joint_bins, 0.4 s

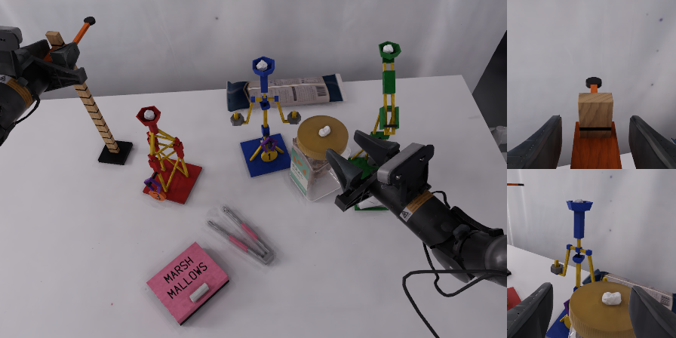R joints 14 93 -30 -29 -61 16, 385 -137 211, 83 56 -2, 56 -83 -1, 54. L joints 10 106 -80 67 -28 -66, 560 327 295, 97 -21 -16, -21 -98 -1, 44. Camera 3 5 707, 58 1 -82, -4 -100 -4

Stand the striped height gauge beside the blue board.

128 128 128 128 128 128 132 128 138 147 65 104 193 109
